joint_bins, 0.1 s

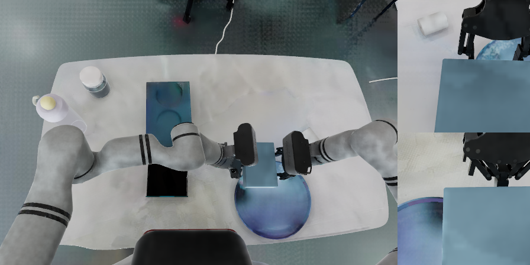R joints 23 65 -103 -94 -94 -89 114, 277 -296 115, 0 24 -97, 100 -1 0, 57. L joints -81 -110 137 70 103 52 -169, 277 -183 106, 1 -54 -84, -100 -2 0, 0. Camera 150 0 853, 29 -7 -95, -1 -100 7

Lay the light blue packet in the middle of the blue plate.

127 127 128 127 129 128 128 231 128 128 128 129 129 128 128 0
